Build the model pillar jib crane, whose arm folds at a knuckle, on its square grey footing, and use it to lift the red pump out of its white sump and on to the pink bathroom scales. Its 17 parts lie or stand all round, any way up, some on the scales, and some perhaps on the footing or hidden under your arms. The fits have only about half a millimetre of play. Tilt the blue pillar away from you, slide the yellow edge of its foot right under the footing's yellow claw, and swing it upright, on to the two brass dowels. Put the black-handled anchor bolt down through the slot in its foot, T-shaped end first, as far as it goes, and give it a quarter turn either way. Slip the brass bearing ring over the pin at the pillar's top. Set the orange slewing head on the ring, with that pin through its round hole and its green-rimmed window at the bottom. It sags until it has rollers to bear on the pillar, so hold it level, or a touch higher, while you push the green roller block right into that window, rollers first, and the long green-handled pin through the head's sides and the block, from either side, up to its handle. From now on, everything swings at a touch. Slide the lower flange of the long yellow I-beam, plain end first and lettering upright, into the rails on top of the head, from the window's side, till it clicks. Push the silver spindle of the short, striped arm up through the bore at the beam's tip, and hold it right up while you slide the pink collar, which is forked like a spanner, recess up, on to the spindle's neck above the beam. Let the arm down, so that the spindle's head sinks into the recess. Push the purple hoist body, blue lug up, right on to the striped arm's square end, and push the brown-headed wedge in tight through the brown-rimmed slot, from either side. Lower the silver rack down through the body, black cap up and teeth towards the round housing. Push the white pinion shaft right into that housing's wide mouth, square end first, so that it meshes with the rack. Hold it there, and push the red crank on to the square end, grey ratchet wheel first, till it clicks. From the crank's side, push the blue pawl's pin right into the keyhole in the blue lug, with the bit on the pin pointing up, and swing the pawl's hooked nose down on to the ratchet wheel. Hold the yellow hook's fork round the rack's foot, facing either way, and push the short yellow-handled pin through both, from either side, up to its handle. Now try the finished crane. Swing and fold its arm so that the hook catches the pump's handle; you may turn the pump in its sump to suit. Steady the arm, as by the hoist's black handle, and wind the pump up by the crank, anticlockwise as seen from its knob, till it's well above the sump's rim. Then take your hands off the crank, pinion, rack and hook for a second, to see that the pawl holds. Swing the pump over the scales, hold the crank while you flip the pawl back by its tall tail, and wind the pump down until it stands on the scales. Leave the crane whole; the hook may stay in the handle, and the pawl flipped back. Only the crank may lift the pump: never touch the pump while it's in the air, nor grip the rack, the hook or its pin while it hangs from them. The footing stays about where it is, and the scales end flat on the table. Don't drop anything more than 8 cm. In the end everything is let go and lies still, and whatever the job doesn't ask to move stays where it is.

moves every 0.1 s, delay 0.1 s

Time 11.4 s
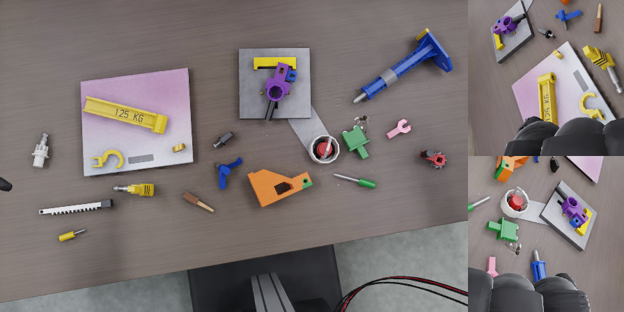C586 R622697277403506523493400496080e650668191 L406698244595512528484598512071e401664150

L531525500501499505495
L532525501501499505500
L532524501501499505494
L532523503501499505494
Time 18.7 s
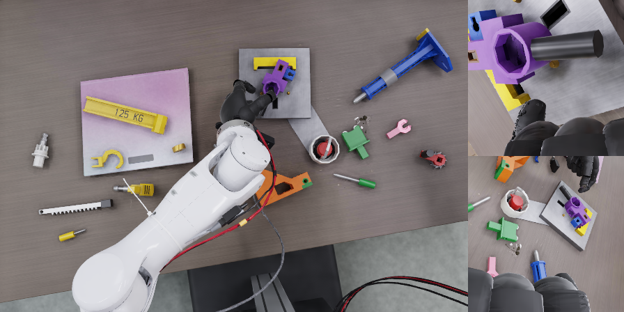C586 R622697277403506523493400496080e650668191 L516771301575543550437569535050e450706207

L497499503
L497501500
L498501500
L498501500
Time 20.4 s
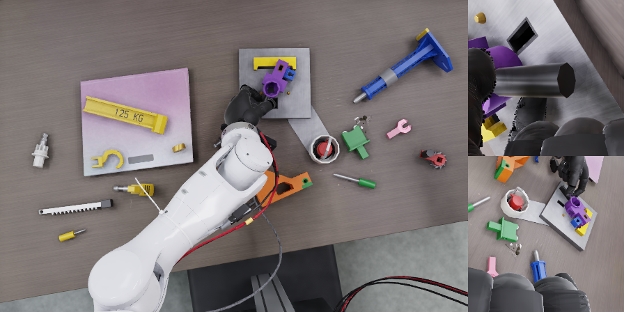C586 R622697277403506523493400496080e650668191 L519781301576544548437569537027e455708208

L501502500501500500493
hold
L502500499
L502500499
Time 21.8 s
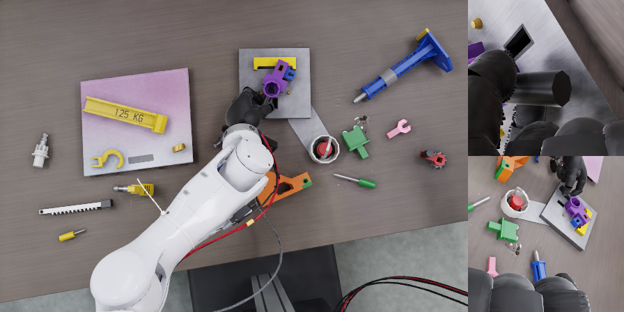C586 R622697277403506523493400496080e650668191 L519782300576543548437569537015e456708207

L500500500500500500488
L500500500500500500488
L500497500
L500494500
L499488501
L498483502
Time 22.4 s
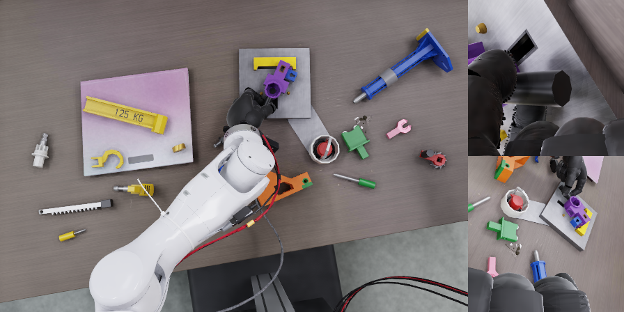C586 R622697277403506523493400496080e650668191 L520781300576543548438569537015e455708207

L498477503
L499474502
L499482503
L500492502
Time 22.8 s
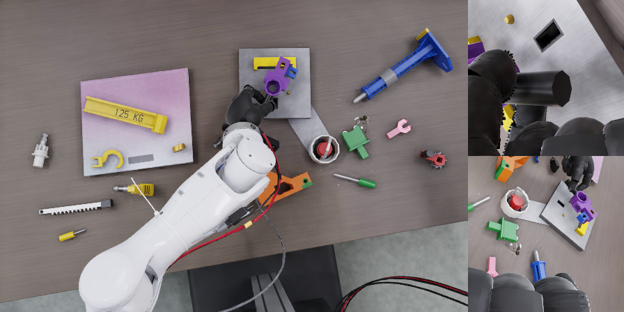C586 R622697277403506523493400496080e650668191 L520772300576543548438569537015e452706208

L498499501
L497500501
L497500501
L498500501
hold
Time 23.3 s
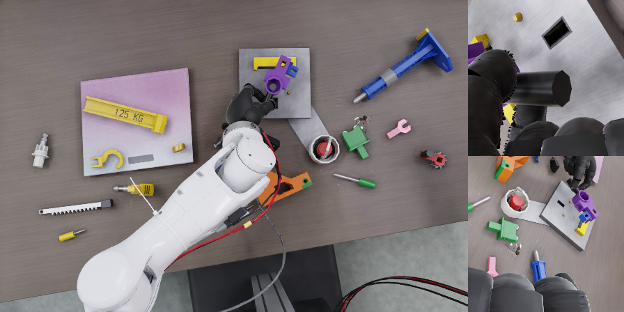C586 R622697277403506523493400496080e650668191 L520772300576543548438569537015e451706207

hold
L492497492
L484495483499501500490
L479496475
L479496472500501499490
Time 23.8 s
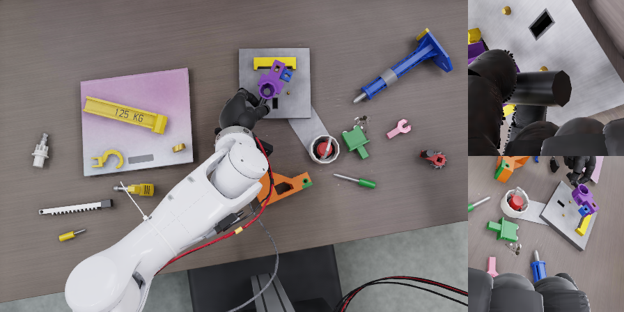C586 R622697277403506523493400496080e650668191 L515771296576544548437569537015e445706205

L480497470
L488498481500501499490
L488498481499502499490
L483498475
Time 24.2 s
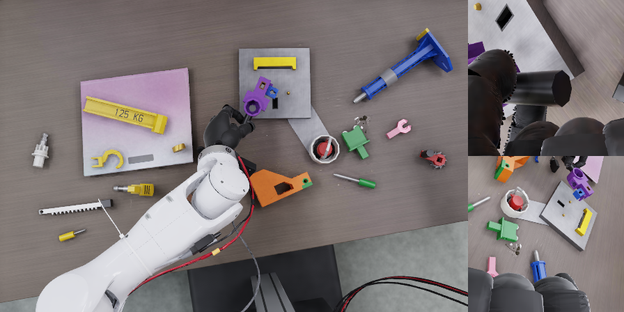C586 R622697277403506523493400496080e650668191 L507770287577543547438569538015e434705198

L477500470500501499490
L487500479
L486500479499502500490
L483499475
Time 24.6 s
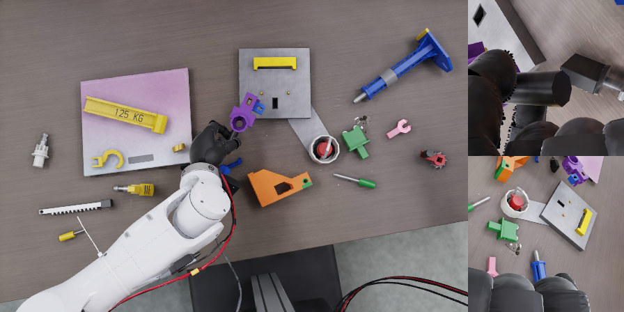C586 R622697277403506523493400496080e650668191 L499769278578543545440570538015e425703191

L477501470500501499490
L486501478
L486502478499502500490
L483501475
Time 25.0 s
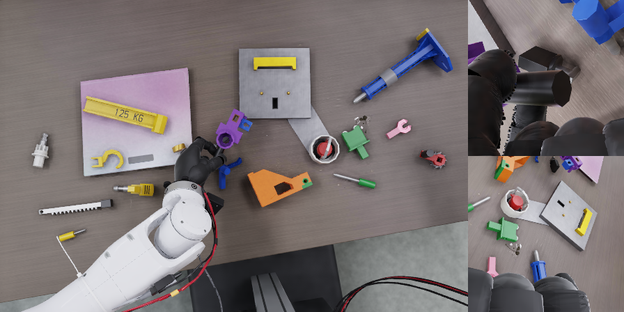C586 R622697277403506523493400496080e650668191 L492769269579542544441570539015e418699183

L477503470499501499490
L486503478
L485503479e490494480
L482503475500502500490
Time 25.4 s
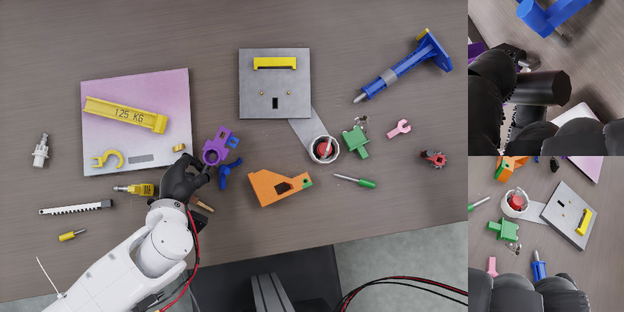C586 R622697277403506523493400496080e650668191 L484769260580542543442571540015e411694175

L477505470
L486503479
L486504479499501499490
L482504475499502498490
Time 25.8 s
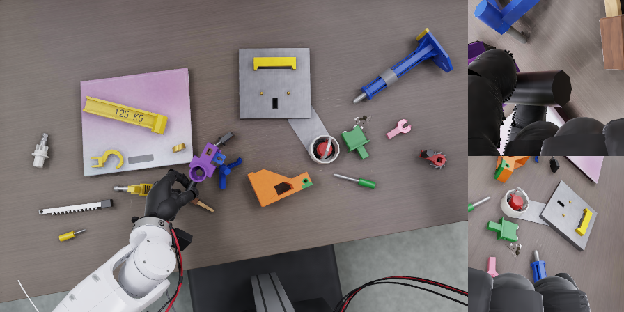C586 R622697277403506523493400496080e650668191 L476770250581541541443571541015e407688166

L476508469
L486505479
L486506479499501500490
L483505475
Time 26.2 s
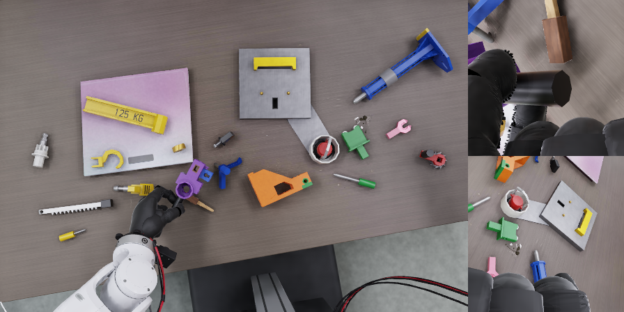C586 R622697277403506523493400496080e650668191 L469772242582542540444572541015e404683159

L476509469499501500490
L486506478
L485507479498501500490
L481508475
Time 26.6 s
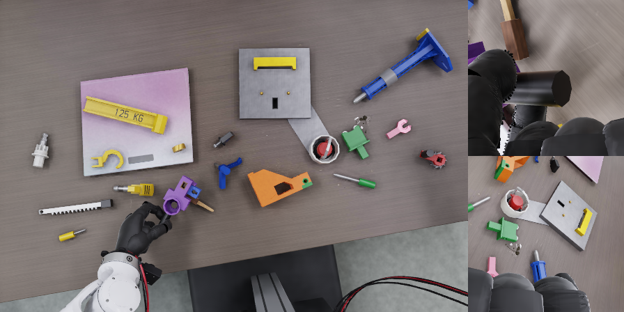C586 R622697277403506523493400496080e650668191 L462774233583541539445572542015e402677154

L475511470499501500490
L483509479
L485509481
L487508482500501499490
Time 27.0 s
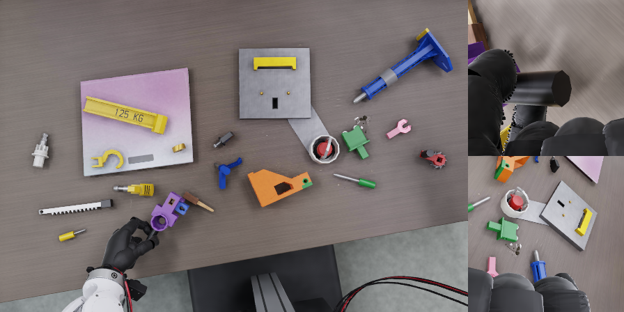C586 R622697277403506523493400496080e650668191 L454777225583541537446572542015e402673150

L485510480
L488508485
L493505491
L497508495
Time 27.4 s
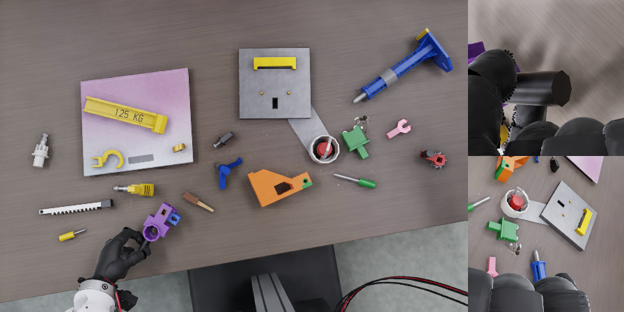C586 R622697277403506523493400496080e650668191 L449779219584540537446573543015e402671148

L499510497
L500510497
L500509498
L500507498
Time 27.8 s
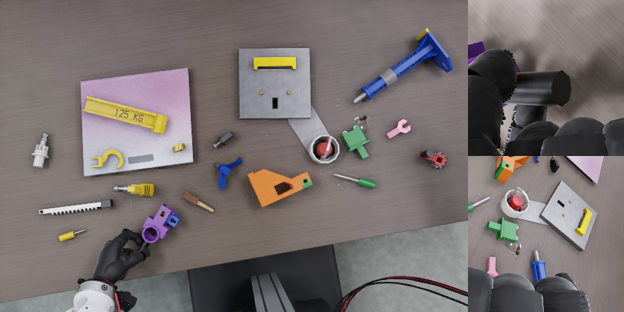C586 R622697277403506523493400496080e650668191 L449783218584541537446573542015e402673149

L501507498
L501508499
L501507499
L500504499
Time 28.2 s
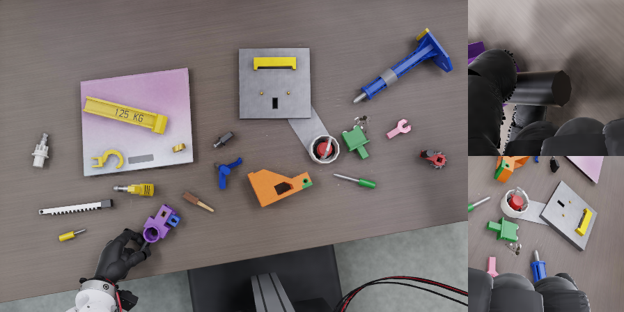C586 R622697277403506523493400496080e650668191 L449785218584541537446573542015e402675150

L500502499
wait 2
L501500499
L501500499
L501501499
L501500499499501500514
L500500499499501500505
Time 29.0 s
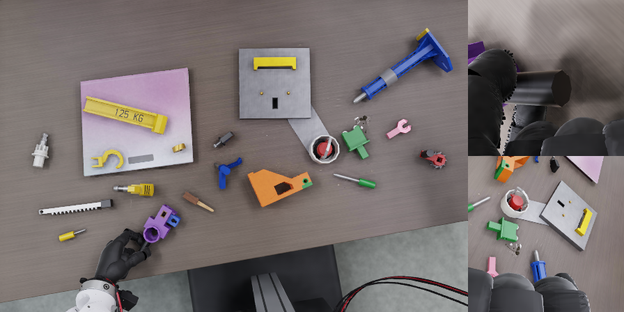C586 R622697277403506523493400496080e650668191 L449786218584541536446573542015e402675150

hold
hold
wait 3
L500500500500500500513
L500500500500500500513
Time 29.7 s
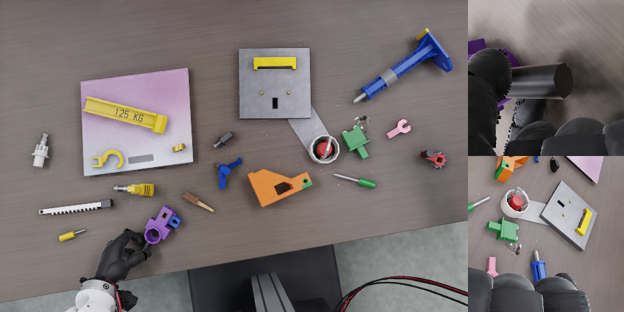C586 R622697277403506523493400496080e650668191 L449786217584541536447573542020e402675150

L500500500500500500505
hold
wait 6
R492506500503495496491 L492494500
R485512499507490492491 L483487500
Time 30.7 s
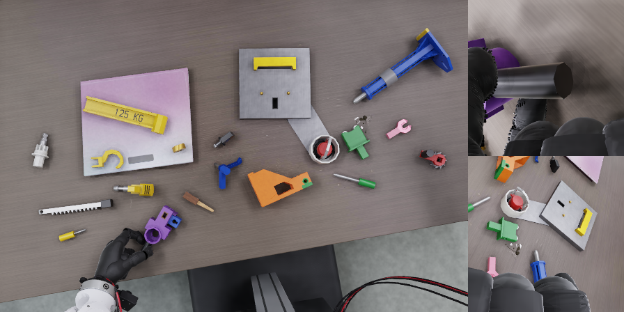C586 R622697277403506522492400495077e650669191 L448786217584541535447573542027e402674149

R482514500508488492493 L483476507
R485513500507488493500 L490469513
R488511501506490494500 L496469515
R490511501506492494495 L500470516501500500512
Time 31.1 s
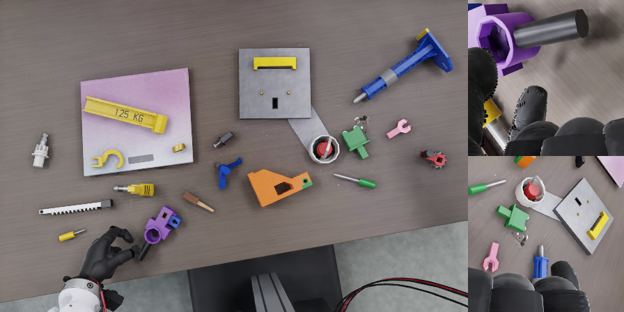C586 R616703277402516507483403483066e650670192 L443776220584541535447573542027e402667146

R491512501506491494495 L503469517500500500512
R490513500505490493500 L504466520501500500506
R493508501503494496500e499498503 L503478513
R493507501504494497495e500496502 L503479512501501498513
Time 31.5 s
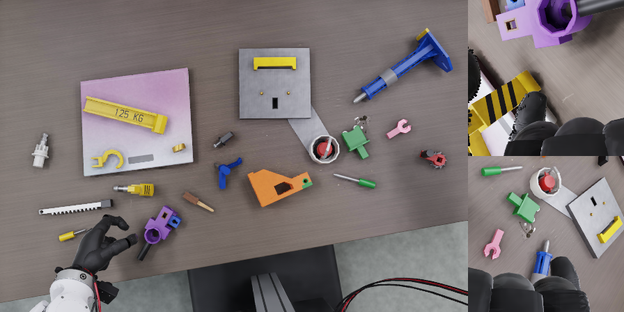C586 R612708277403524496478406473061e649672194 L443763227584541536446573543038e402661143

R495510502506493494495 L503474514500503497512
R492512502506491493500 L502466520502504498506
R494508501503494496500 L502479513
R494508502504494497500 L502479513502504498512
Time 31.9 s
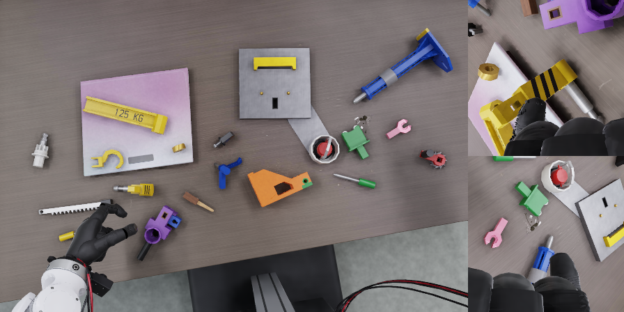C586 R611711278406532490474410464056e649672195 L444755232586538532450574545050e402659141

R494511503506492494500 L503474514502506496512
R492513502506491493500 L500467521503507496506
R494508501503494496500 L499479513502504497500
R495508502503494496500 L499479514503504497512
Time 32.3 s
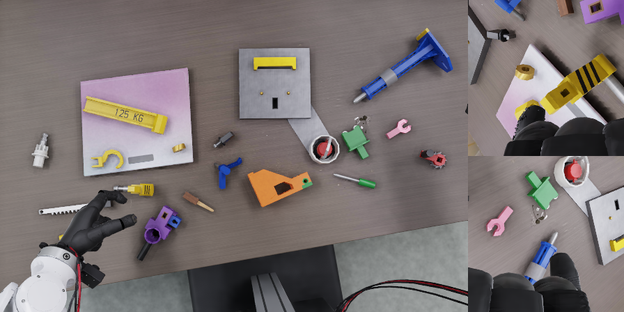C586 R609715279410540483471415455056e648673196 L446744237591533526458576550062e402658141

R495511503505492495500 L502474515502506496512
R493513504506491494500 L501467521503507496506
R496508502504494496500 L501479514502504497500
R495508502504494497500 L500480514502504497500
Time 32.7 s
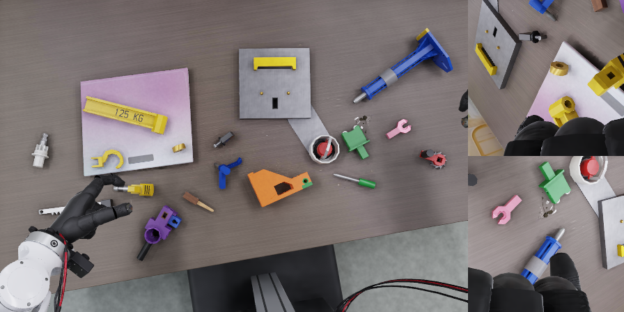C586 R607719280415547477470421447056e647675197 L447734243594528519467576555073e402659142

R496511504505492495500 L502474515502507496500
R494514504505491493500 L501467521503507496500
R495508503503494496500 L500479514502504497500
R495507503504494497500 L501479514502504497500
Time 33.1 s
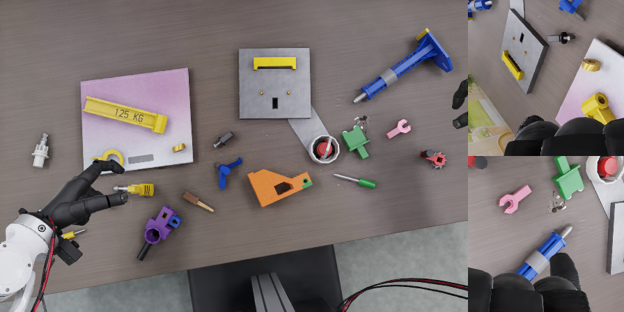C586 R606723281421555471471426439056e647676198 L448725248597522511476577560073e402661145

R497511504506492494500e499499502 L503474516502506496500
R495514504506490493500 L502466521503507495500
R497508502503494496500 L500479513502504497500
R497507504504495497500 L500479514502504497500
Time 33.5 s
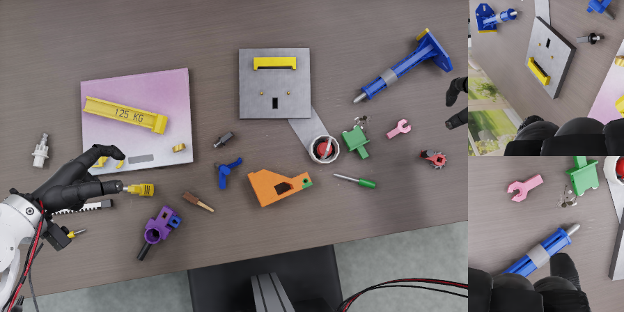C586 R605727283429563467472433431056e646677199 L449715254599517503485576563073e401665150

R497510506506492495500 L502474516502507495500
R495513505505490494500 L502466521504507495500
R496509502503494496500 L500479514502503497500
R497509504504494496500 L501479513502504497500
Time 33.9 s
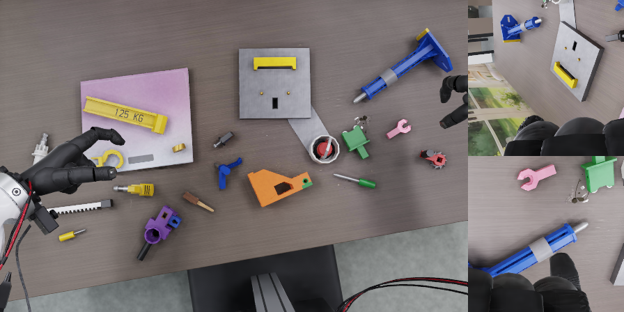C586 R604730285437569465475440424056e645678201 L450705259599511494495575566073e401668157

R498512507506491493500 L502474515502507496500
R496513505505491494500 L502471518503506496500e504515526
R495515506507489493500 L500484511501502498500e503511514
R497518510509487491500 L500496504
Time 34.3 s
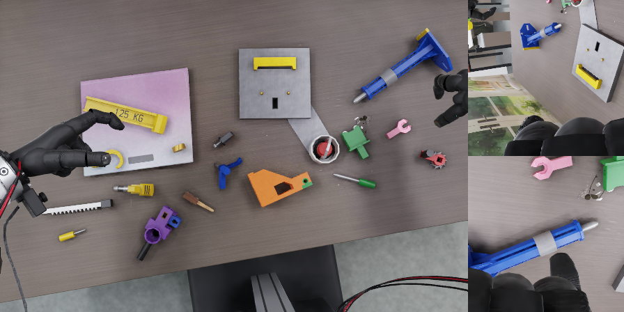C586 R604735288448578465480449417056e644679202 L451695264599507487504573568073e402671164

R495521509508486491500
R496520509508486491500
R497519510508486490500
R497520510509486490500
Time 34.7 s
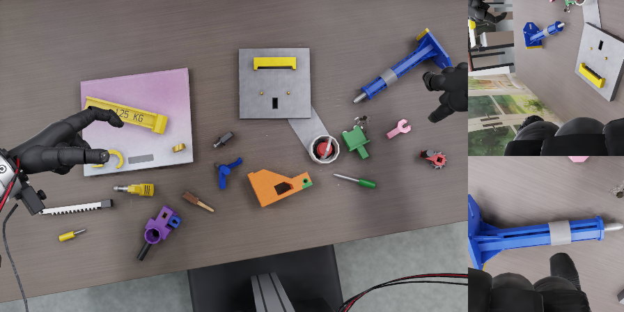C586 R604743293470590468492464407056e643682203 L450695265599507487504574568073e402672165

R497520511509485491500
R498521510508485491500
R499520511508486491500
R499520510508487491500
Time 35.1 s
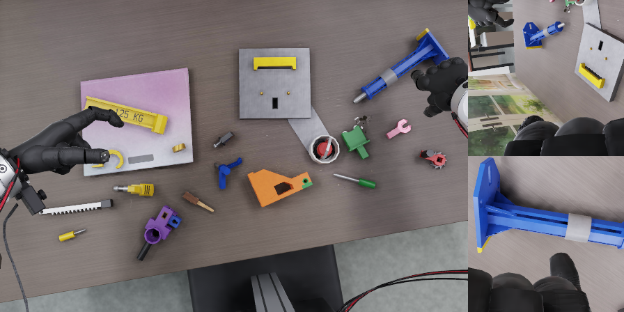C586 R603749298487596476507476403056e642684204 L451695265599507487504574568073e402672165

R499520511508487490500
R499521511508486490500
R499521511508486491500
R501521510508486491500
